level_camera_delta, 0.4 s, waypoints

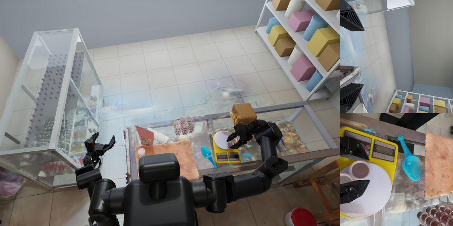R 380 1264 581, -49 86 -10, -20 0 98, 43. L -423 1190 631, 20 27 94, 98 0 -21, 103. Camera 1328, -1 84 55, 100 1 0

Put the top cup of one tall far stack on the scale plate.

R500501500500500499533
